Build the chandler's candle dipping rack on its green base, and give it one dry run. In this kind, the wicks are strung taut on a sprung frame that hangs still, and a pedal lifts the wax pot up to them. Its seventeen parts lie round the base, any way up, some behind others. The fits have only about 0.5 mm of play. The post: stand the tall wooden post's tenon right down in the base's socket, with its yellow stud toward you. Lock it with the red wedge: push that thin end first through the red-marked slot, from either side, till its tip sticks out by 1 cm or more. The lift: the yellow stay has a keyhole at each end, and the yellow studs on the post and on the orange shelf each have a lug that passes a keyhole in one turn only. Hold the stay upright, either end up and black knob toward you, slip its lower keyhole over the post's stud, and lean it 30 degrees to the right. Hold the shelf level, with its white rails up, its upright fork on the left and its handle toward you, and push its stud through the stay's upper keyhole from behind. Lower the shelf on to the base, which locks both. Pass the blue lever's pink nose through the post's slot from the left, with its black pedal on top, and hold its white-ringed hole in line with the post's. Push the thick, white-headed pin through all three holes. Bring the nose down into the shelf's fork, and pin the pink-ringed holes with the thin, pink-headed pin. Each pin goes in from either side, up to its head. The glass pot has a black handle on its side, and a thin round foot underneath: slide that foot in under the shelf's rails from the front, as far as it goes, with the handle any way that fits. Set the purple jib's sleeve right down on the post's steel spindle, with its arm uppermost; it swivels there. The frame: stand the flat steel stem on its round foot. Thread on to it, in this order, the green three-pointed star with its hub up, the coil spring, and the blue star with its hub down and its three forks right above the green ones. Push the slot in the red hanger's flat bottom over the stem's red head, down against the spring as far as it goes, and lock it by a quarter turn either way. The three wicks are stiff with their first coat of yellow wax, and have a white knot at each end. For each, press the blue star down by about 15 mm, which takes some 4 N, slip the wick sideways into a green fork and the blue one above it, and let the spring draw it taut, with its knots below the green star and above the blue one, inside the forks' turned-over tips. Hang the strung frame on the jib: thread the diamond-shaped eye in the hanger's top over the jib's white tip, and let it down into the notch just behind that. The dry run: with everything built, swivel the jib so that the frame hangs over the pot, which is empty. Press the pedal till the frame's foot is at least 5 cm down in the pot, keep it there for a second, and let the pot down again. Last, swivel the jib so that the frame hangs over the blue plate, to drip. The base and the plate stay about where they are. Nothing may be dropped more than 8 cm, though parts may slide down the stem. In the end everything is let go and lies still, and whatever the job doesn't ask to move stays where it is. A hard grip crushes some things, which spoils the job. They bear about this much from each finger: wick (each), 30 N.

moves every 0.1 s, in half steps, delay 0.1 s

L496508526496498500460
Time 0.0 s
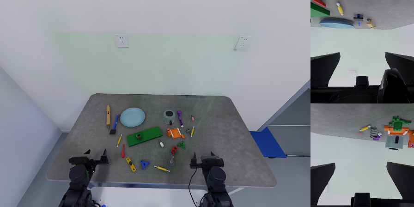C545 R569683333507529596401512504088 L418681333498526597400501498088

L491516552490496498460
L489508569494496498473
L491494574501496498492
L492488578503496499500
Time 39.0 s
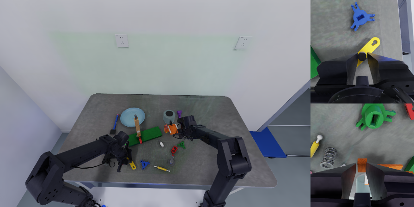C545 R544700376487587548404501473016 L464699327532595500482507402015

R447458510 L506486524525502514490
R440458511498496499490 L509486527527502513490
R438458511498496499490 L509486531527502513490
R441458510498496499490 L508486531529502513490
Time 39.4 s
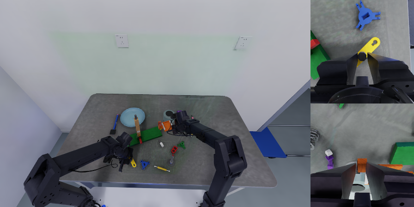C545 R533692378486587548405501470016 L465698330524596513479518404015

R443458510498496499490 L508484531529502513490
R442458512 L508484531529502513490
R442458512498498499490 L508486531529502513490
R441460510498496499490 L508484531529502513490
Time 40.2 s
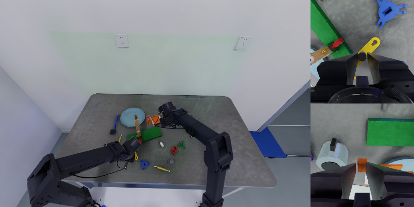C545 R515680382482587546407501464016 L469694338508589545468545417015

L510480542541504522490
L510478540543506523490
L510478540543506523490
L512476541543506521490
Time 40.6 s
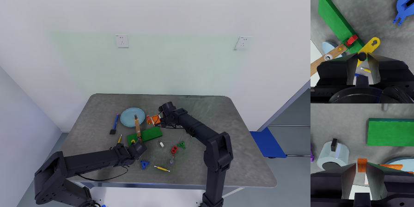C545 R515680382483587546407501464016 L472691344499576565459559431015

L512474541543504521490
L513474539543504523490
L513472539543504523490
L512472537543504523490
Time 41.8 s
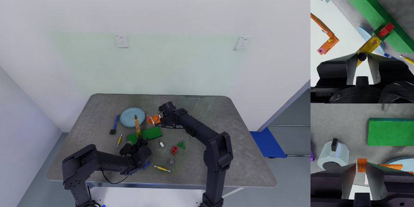C545 R515680382483587546407501464016 L477686358491530595435571472016

L499494513507500503490
L500494506
L501496503
L499496502
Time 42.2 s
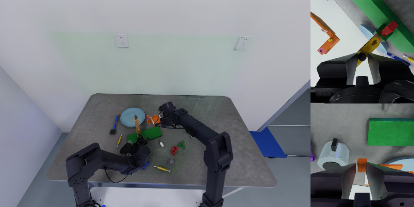C545 R515680382483587546407501464016 L477686360491526596434571474016

L499496502
L499496502
L499496502
hold
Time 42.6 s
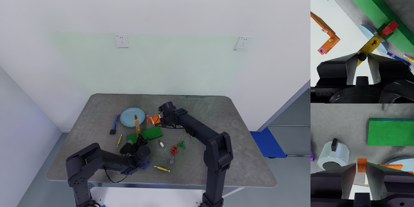C545 R515680382483587546407501464016 L477686360491526596434571475016

hold
hold
L499498502502498501490
L499498504
L497500507
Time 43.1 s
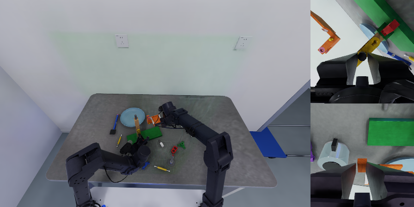C545 R515680382483587546407501464016 L477685360490525596434571475016

L496500509
L499500508
L501502509
L502502507
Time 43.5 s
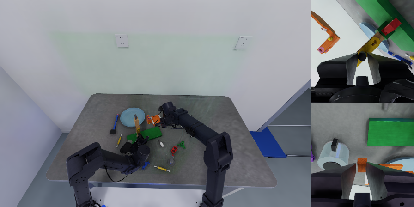C545 R515680382483587546407501464016 L476685361490525596433570475016

L503500503
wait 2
L500500506
L496500511
L496500516
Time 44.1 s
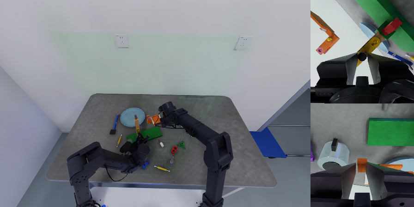C545 R515680382483587546407501464016 L476685363490525596433570475016

L497500514
L499500508
L500500504
L500500504
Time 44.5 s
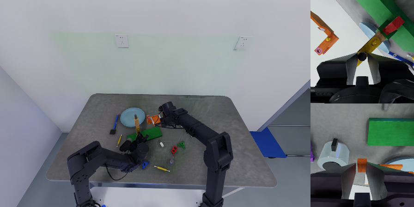C545 R515680382483587546407501464016 L475685364490525596433570475016

L500500504
L500500500
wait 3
R485506494 L506500502495500513490
R471510491 L510502502488498525490
R463508486 L512502502485498535490
R464506487 L510504502488500532490
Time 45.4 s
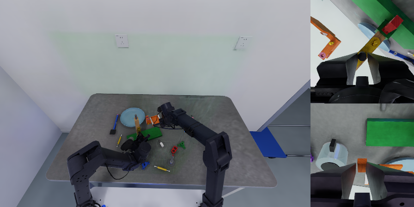C545 R513681381484587546406501465016 L477686364487528595427562472016

R474500490 L508504501490500526490
R487502495 L504502500494500517490
R489500496 L504502500494500517490
R487500495 L506502500493500519490
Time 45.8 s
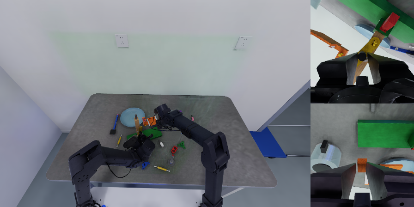C545 R508681379483587546407501465016 L478686365483531593419550469016

R484500492 L506504500491500522490
R484500492 L504504500492500521490
R489500494 L506504500490500526490
R493500491 L510506502487500534490
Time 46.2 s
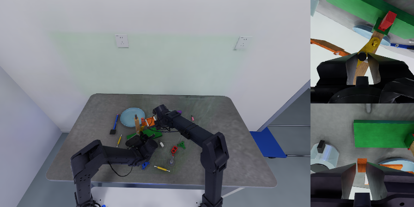C545 R506681378483587546407501465016 L479687365479533592414539467016

R496500494 L506506500490500526490
R498500495 L503502499497500514490
hold
hold
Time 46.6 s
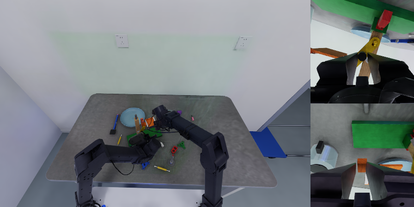C545 R505681377483587546406501465016 L480688366475535590410526465016

hold
hold
hold
hold
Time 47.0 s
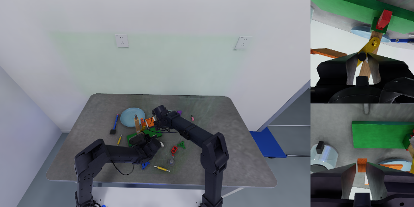C545 R505681377484587546406501465016 L480688366475534590410525465016

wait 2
R501500498
R502500494502502501490
R503500493
R503500493
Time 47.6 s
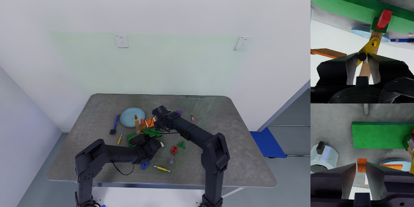C545 R506681376484587547406501465016 L480688366475534590410525465016

R503500493
R504500491
R503500493
hold
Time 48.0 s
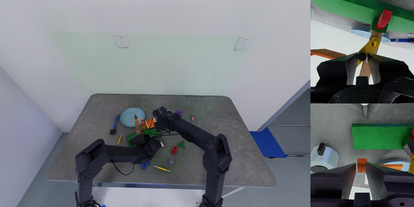C545 R506681374484587547406501465016 L480688366475534590410525465016

hold
hold
R502500494
R504500489
R506500485
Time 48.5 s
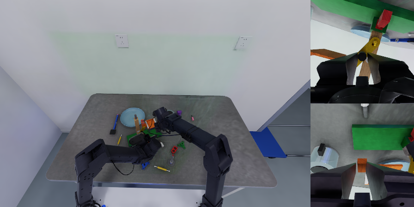C545 R506681374484587547406501465016 L480688366474534590410525465016

R504500491
R502502494
R500502496
R501500496
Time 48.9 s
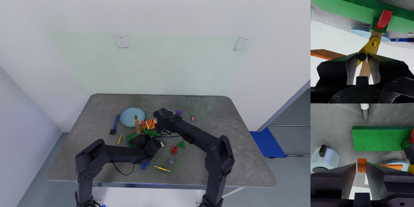C545 R507681372484586548406501466016 L480688366474534591410525465016

hold
R501500496
R501502496
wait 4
R504504500 L501502503495500507490
R509508504 L505504504492500514490
R509510504 L506506502492500521490
R509510504 L506506502492500521490
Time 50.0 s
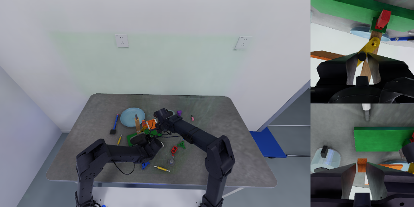C545 R508682373484586548406501467016 L481688366473535590408519465016

R507508503 L504504501494500515490
R507508503 L504504501494500517490
R507510503 L504506501493500519490
R507512503 L504506501492500521490
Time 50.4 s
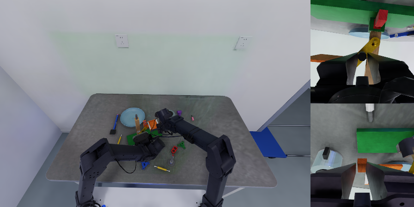C545 R510683373484586548406501467016 L482689366469535588407507464016

R504508501 L502504501493500512490
L500502500496500505490
hold
hold
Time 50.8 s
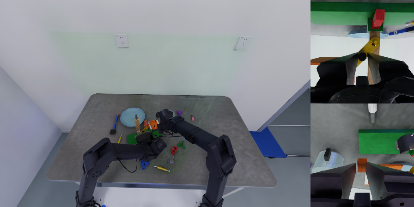C545 R511684374484586548406501467016 L482690366466536587407499464016

hold
hold
L500500500500500500514
L503500499500500500512
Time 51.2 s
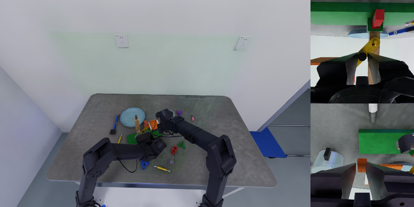C545 R511684374484586548406501466016 L482690366466536587407499464016

L503500499500500500510
R499498504 L505504498
R498498506 L507504492
R499498504 L509502486
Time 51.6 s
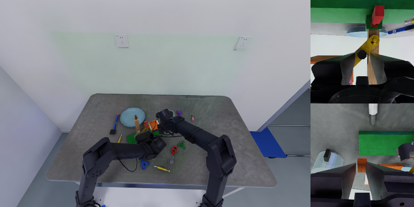C545 R511685373484587547406501466016 L481689367465535587407499463026

R499498504 L515494465
R499498504 L520486448
R507512509 L495492447498504499500
R517524513 L464502459496506499500
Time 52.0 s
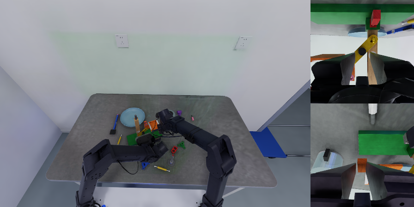C545 R511685373484587547406501466016 L483688361466535587407498464026

R523536513 L444512472496508499500
R522540510 L444516479495510496500
R514540508 L446520486493514495500
R510542508 L445520492493514495500
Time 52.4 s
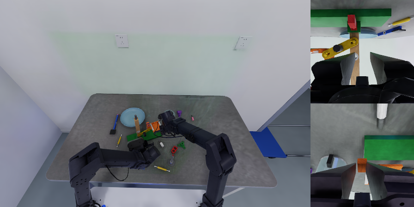C545 R515691375484587547406501466016 L471689355468536587406497466026

R506542507 L448520497493516495529
R502542505 L448518502495516496529
R497542503 L448518506495518496518
R493542502 L452518509495518496500
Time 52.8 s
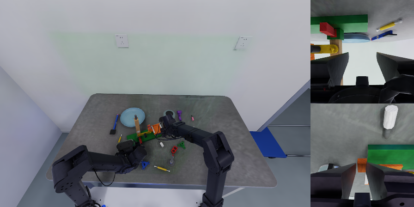C545 R516699375484587547406501466016 L458693354473539588404497472053

R491536501 L452516514496520494500
R489530500 L452516518496520494500
R491522501 L455514523498520495500
R492516499 L456514526497520497500
